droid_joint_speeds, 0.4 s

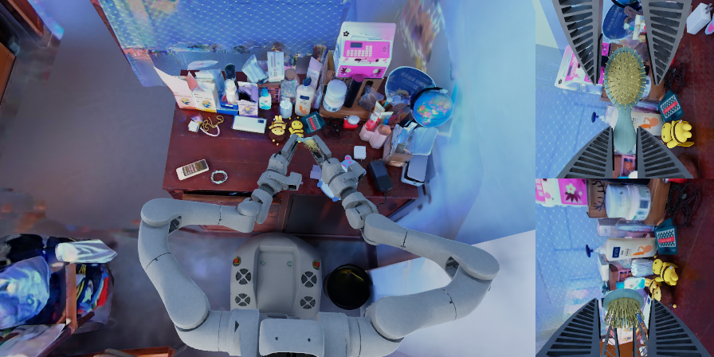R joints 10 -75 -114 -138 175 39 11, 623 -108 198, 86 40 -31, -31 -6 -95, 67. L joints -6 42 112 -123 -22 51 41, 649 -32 184, 90 -40 -18, -24 -10 -97, 29. Camera 77 51 1323, 34 1 -94, 4 -100 0

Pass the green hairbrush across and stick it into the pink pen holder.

[-0.02, 0.01, 0.02, -0.01, 0.01, 0.04, 0.00, 0.54, 0.00, 0.00, 0.00, 0.00, 0.00, 0.00, 0.00, 0.81]
